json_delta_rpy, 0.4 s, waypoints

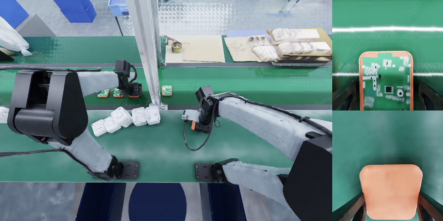R 216 -172 17, -1 -1 -100, 97 -26 -1, 61. L 430 212 12, 40 2 -92, 3 -100 -1, 78. Camera 52 -1 554, 42 1 -91, 2 -100 -1

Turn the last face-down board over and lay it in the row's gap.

{"right": {"position": {"x": -6.8, "y": 45.0, "z": 40.7}, "rotation": {"roll": 18.9, "pitch": -4.7, "yaw": -3.7}, "grip": 0.48}, "left": {"position": {"x": -57.6, "y": -21.5, "z": 95.8}, "rotation": {"roll": -24.1, "pitch": -6.5, "yaw": 9.9}, "grip": 1.00}}
